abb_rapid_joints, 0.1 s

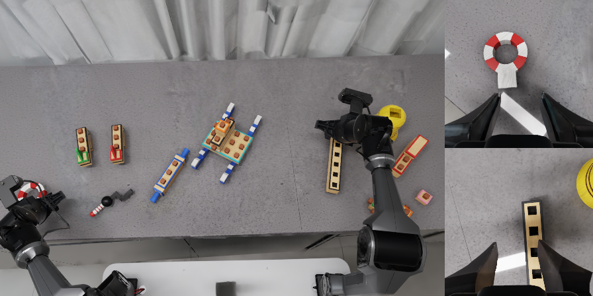R joints -6 94 -81 5 57 10, 404 -327 83, 40 -2 -92, -28 -95 -11, 48. L joints 47 68 -48 -8 45 14, 215 493 60, 40 30 -87, 59 -80 0, 49. Camera -6 -8 888, 42 1 -91, -2 -100 -2
T_ROB_R: MoveAbsJ [-5.8,93.9,-80.8,4.9,56.8,9.7], vmax, fine, tool0;
T_ROB_R: g_MoveTo 48.5;
T_ROB_L: MoveAbsJ [47.1,67.7,-47.8,-8.1,45.0,13.7], vmax, fine, tool0;
T_ROB_L: g_MoveTo 49.0;

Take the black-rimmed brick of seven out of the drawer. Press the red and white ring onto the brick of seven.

T_ROB_R: MoveAbsJ [-6.3,94.4,-79.5,0.6,49.7,8.5], vmax, fine, tool0;
T_ROB_R: g_MoveTo 49.2;
T_ROB_L: MoveAbsJ [48.7,70.6,-48.6,-8.0,43.3,12.9], vmax, fine, tool0;
T_ROB_L: g_MoveTo 49.9;
